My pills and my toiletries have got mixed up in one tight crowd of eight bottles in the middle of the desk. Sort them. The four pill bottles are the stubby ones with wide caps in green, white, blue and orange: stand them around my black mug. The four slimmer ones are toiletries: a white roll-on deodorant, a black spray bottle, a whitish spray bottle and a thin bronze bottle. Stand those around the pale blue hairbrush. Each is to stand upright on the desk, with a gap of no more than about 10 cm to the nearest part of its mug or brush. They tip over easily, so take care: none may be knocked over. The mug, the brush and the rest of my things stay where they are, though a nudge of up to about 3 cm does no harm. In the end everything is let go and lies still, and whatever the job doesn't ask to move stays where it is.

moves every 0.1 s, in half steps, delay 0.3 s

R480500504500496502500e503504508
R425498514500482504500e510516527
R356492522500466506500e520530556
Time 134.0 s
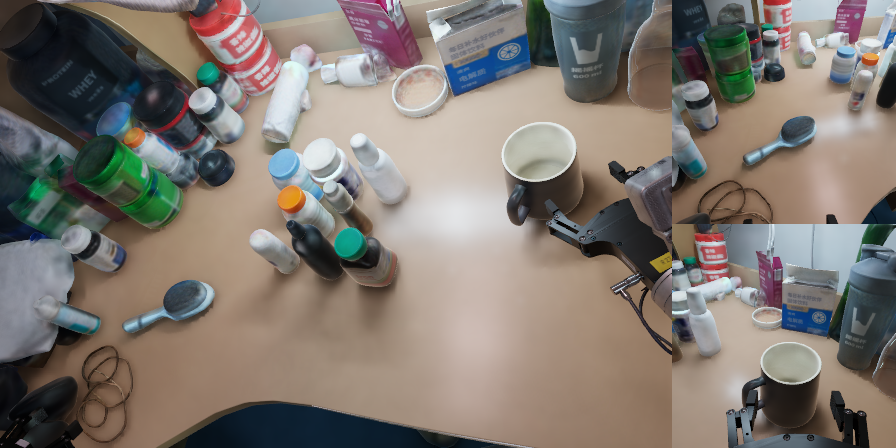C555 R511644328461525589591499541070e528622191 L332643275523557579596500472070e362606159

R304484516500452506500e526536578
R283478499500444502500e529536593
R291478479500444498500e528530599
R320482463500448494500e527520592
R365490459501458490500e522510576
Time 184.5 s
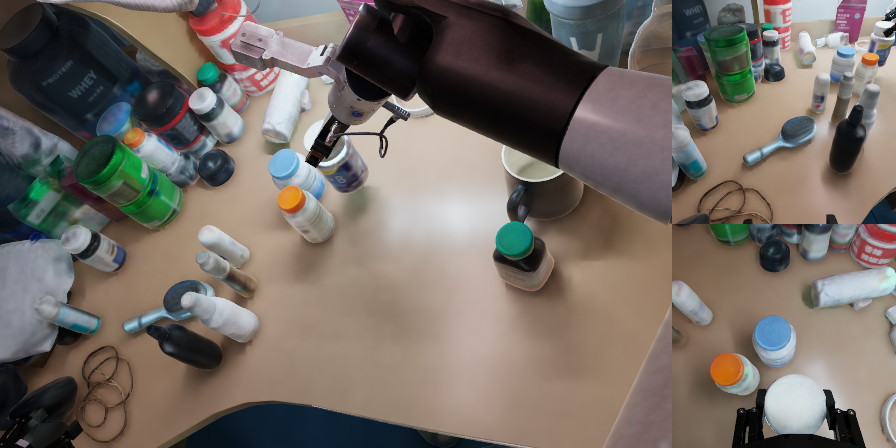C555 R433641363440574530546501589054e533594292 L332643275523557579596500472069e362606159

R500496502
hold
hold
hold
hold
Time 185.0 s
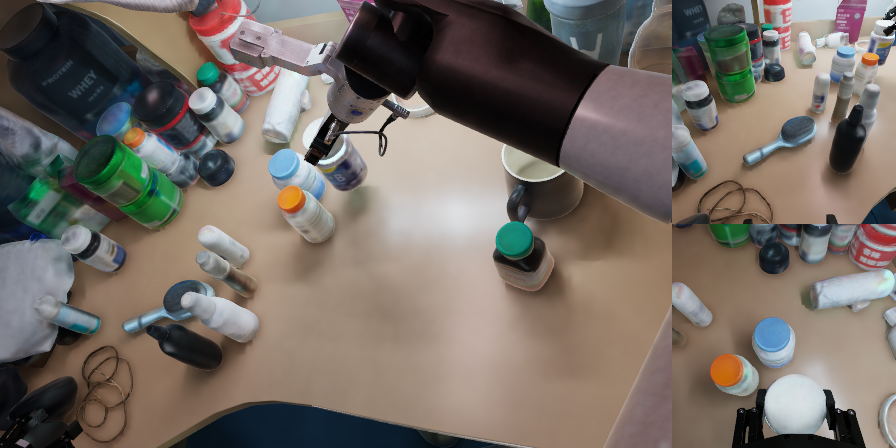C555 R433640364439573531546500589054e534594291 L332643275523557579596500472069e362606159

R548510524500514502490e521510484
R667536570500546504490e569522445
R777560593498572500490e604524410
R700552552496548496490e569512437
R629532518496528496490e541504459
R556512504498512498490e518502479
R538510505500506498490
R502506498
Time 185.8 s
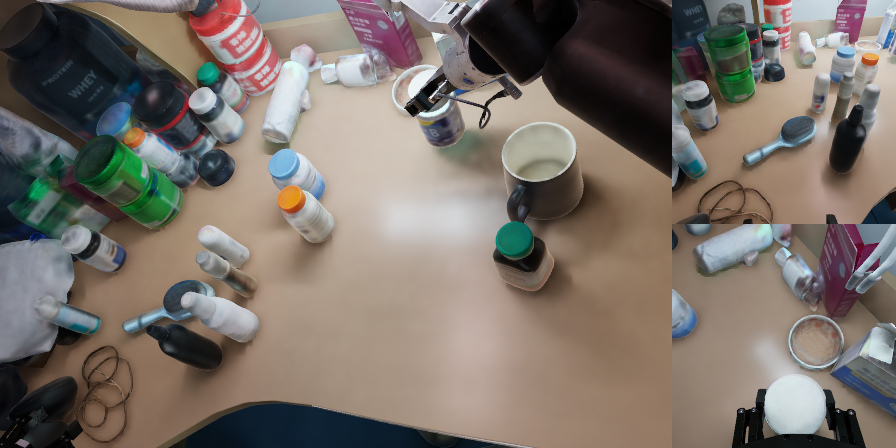C555 R471646378453573550574500568054e547597280 L332643275523557579596500472069e362606159

R502506498
R504506498
R504506498
R504506498
R502504498
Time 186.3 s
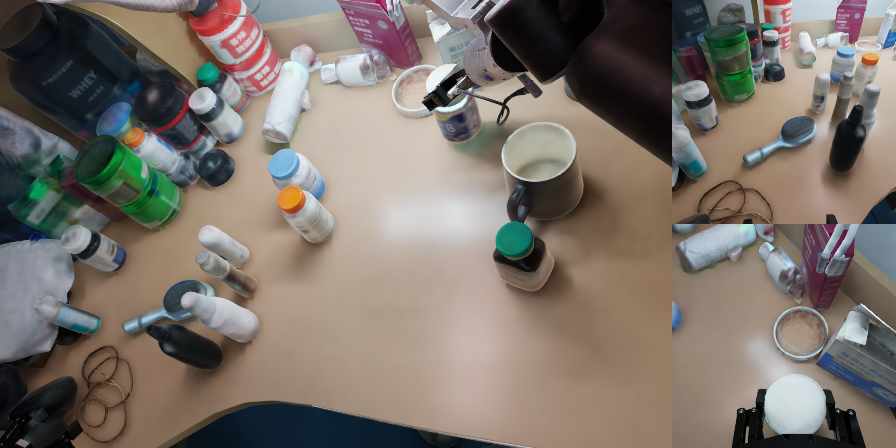C555 R477647379455573552576500565054e549597277 L332643275523557579596500472069e362606159

hold
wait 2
R508508495
R519518489
R517520489
R511518491
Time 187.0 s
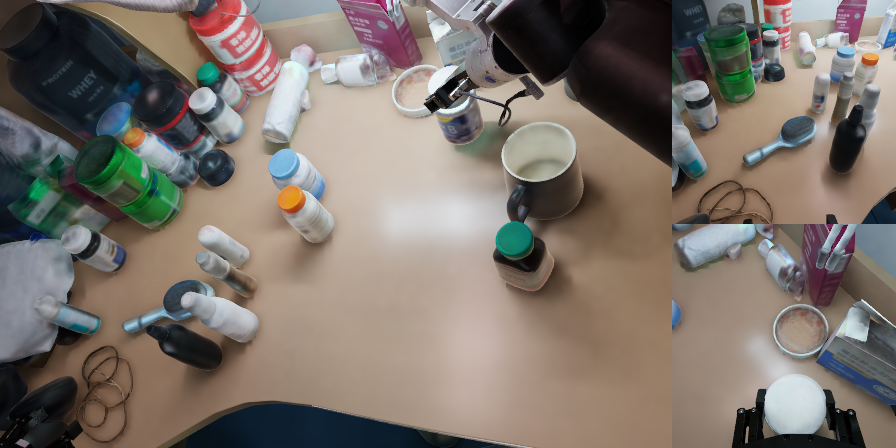C555 R477648378456573552576500565054e550597277 L332643275523557579596500472069e362606159

R502510494
R502508496
R498504498
R500504498
R500502500500500500516
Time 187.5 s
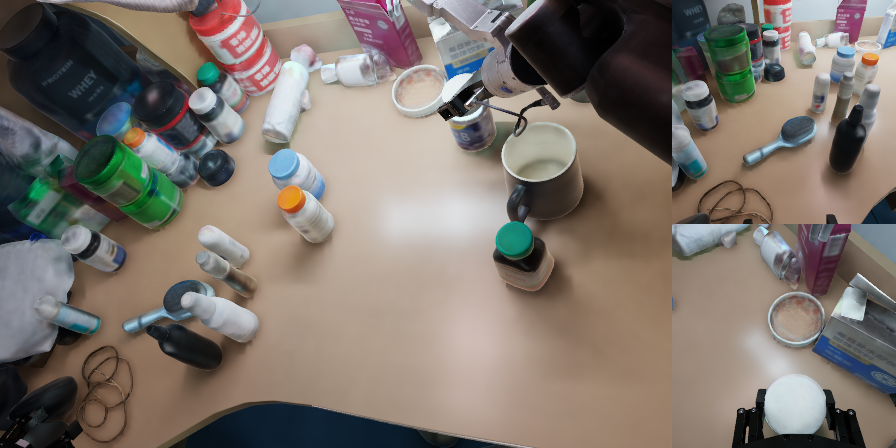C555 R481652377456573552576500565054e551597275 L332643275523557579596500472069e362606159

R500500500500500500516
R498500500500500500514
hold
hold
hold
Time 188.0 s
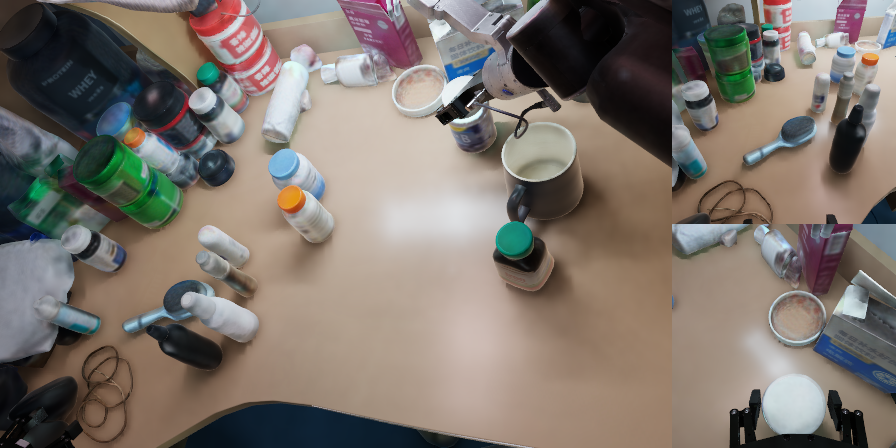C555 R481652376456573552576500565067e552598275 L332643275523557579596500472069e362606159

hold
R500490500
R500480500
R500464502
R500456502
R500452502
R500452502
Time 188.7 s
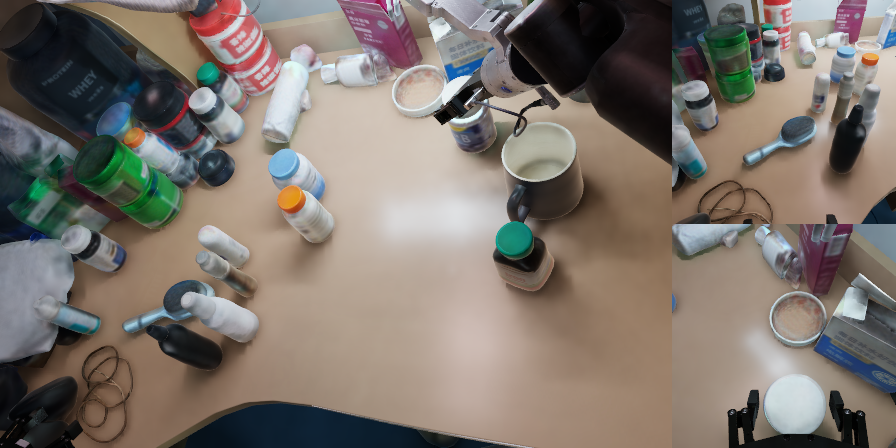C555 R481650376456573552576500565068e552597275 L332643275523557579596500472069e362606159

R500468502
R500484502
hold
hold
R422510474502486502500e481514515
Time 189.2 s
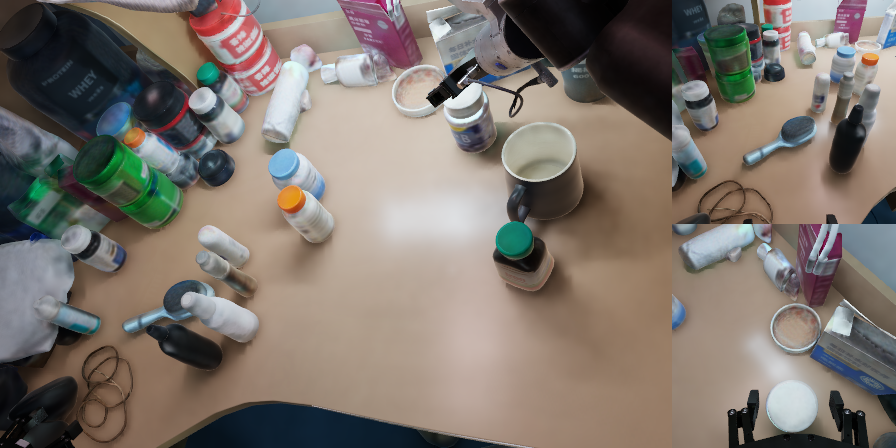C555 R481642376456573552576500565068e552595276 L332643275523557579596500472069e362606159

R255528402507454509500e437546539
R283526410505458508500e443542534
R245512355507450515500e425550534
R278494362511456515500e429542528
R339496383503464512500e448530518
R466498475502492502500
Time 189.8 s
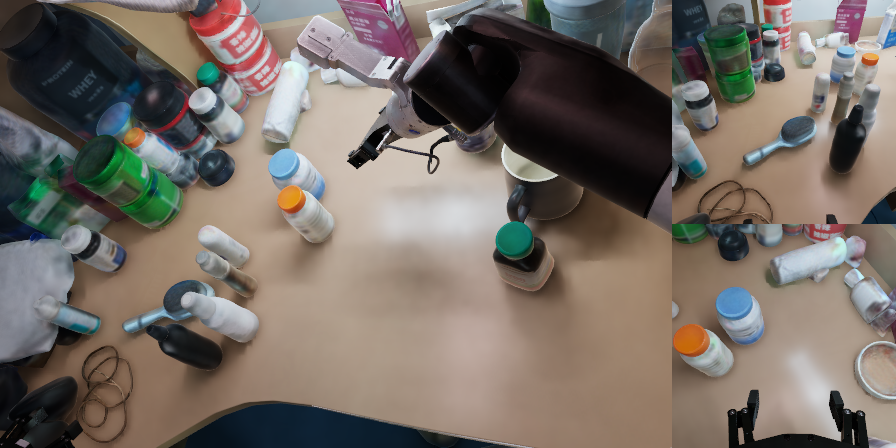C555 R446645362442569544560500580068e544601281 L332643275523557579596500472069e362606159

hold
hold
hold
hold
R490516505
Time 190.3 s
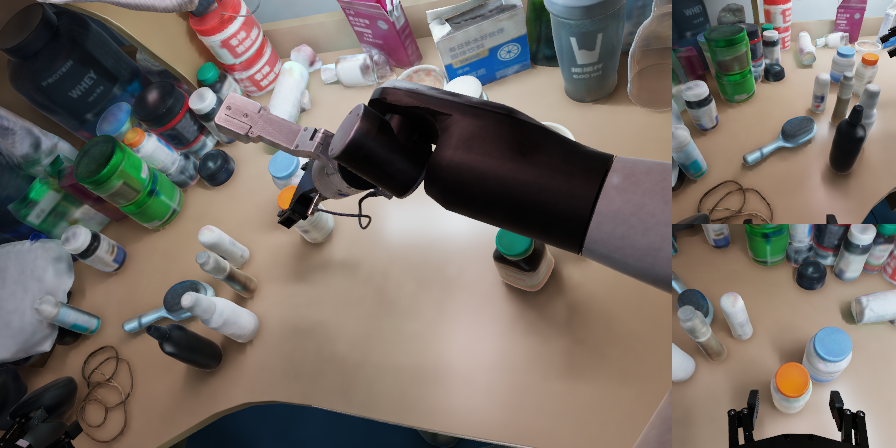C555 R422644346431564535545500589068e535606284 L332643275523557579596500472069e362606159

R479528510
R473534512
R471534512
R477528510
R481520507
R487510507
R492506503
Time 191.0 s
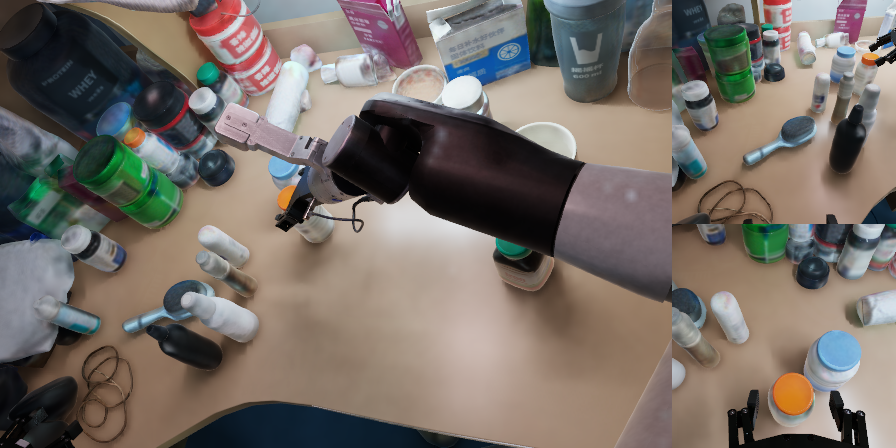C555 R417651349431564534545500589068e531608285 L332643275523557579596500472069e362606159

R496502504502500500460
R498500502500500500460
R500500502500500500460
R500500500500500500460
R500500500500500500460
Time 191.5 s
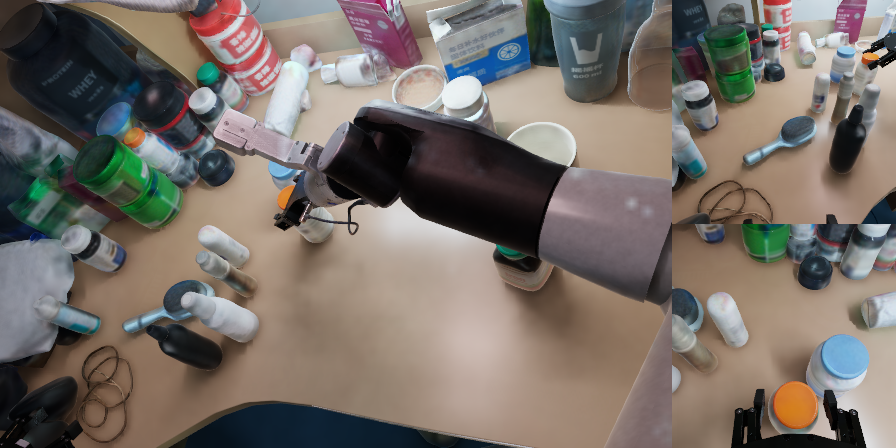C555 R414653350431564534545500589049e528609286 L332643275523557579596500472069e362606159

R500500500500500500460
R502490498
R502480496
R502472496
R502468494
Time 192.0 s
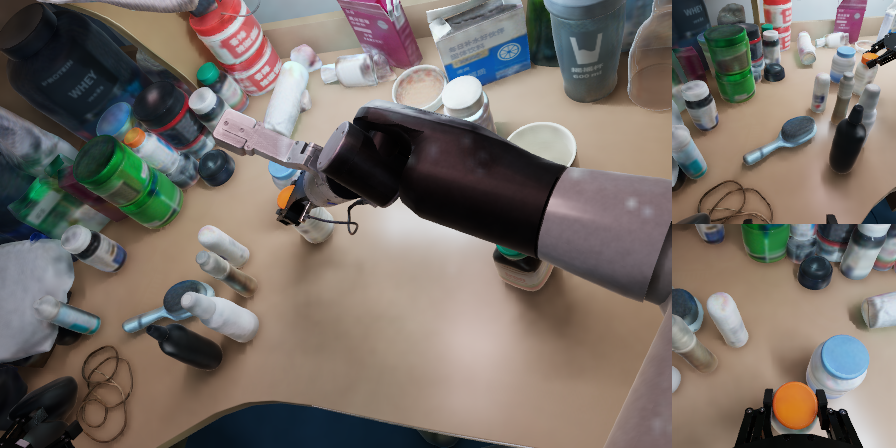C555 R414653350431564534545500589041e528609286 L332643275523557579596500472069e362606159

R505468492
R507470491
R504480494
R502490498
R500496500
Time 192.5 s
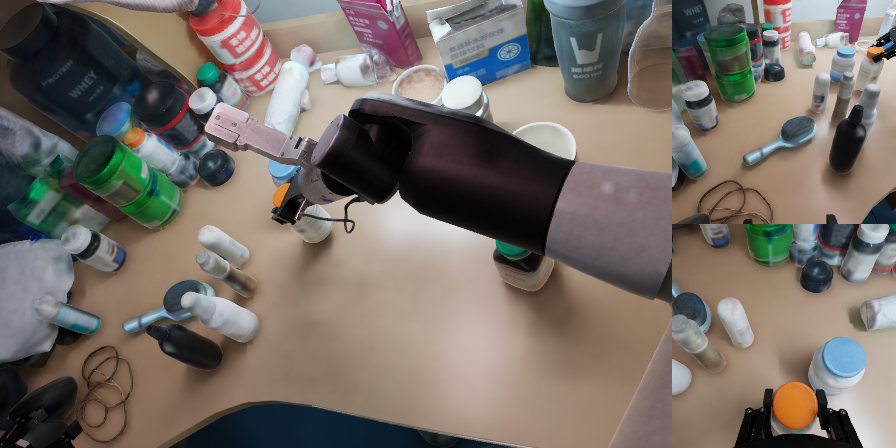C555 R415648348431564534545501589041e530608286 L332643275523557579596500472069e362606159

hold
hold
hold
hold
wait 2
R517500509500508502490e509506491
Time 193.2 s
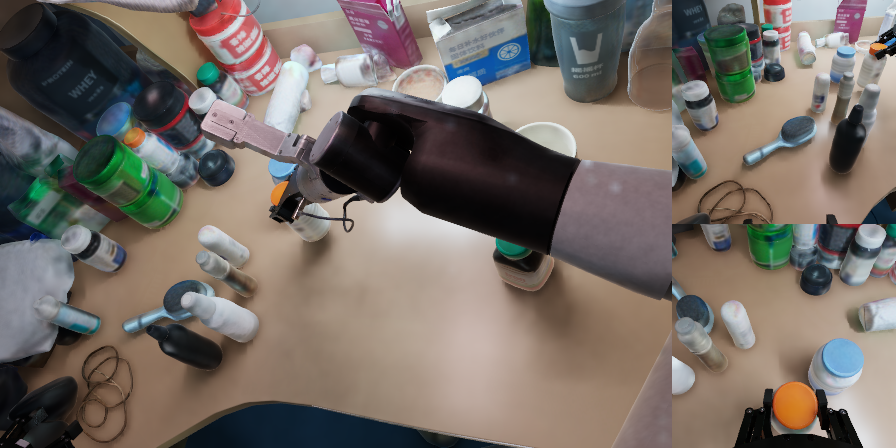C555 R416646347431564534545500589041e531608285 L332643275523557579596500472069e362606159

R564502531498526506490e531520466
R626510550496546506490e557530436
R682520557496560502490e575528414
R705524547498562498490e578516406
R688522527498552494490e567504417
R626514508499532492490e545498445
R552508498498512496490e518498475
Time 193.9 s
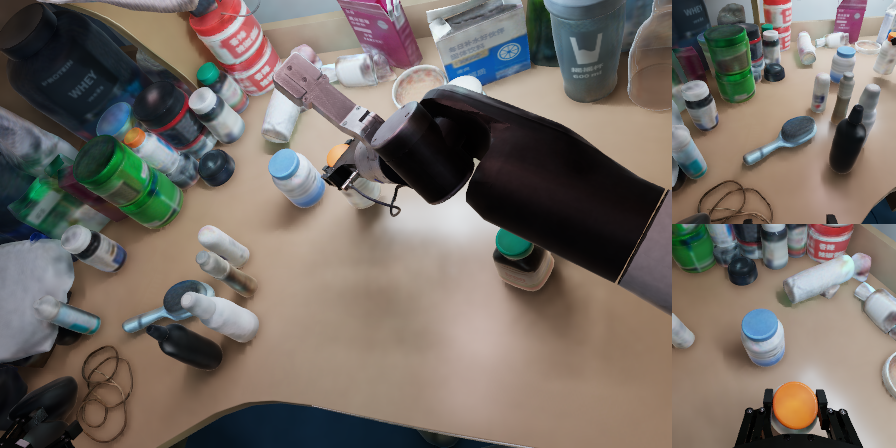C555 R443646358445562556573502569041e541612274 L332643275523557579596500472069e362606159

R508504497
hold
hold
hold
R509512491
